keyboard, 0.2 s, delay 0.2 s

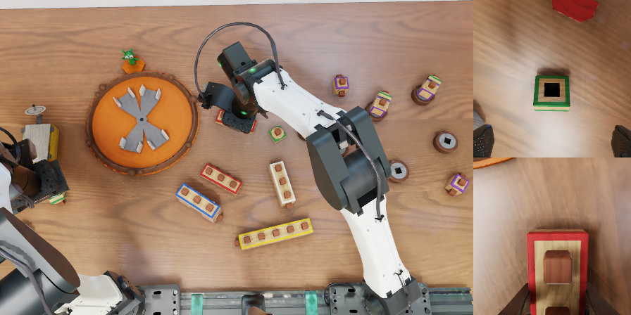R -11 873 393, -25 96 9, 31 0 95, 31. L -405 808 198, -4 100 9, 89 0 45, 76. Camera 887, 0 95 32, 100 0 0

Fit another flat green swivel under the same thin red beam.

R> r11 w1 x31 L> f12 i1 j1
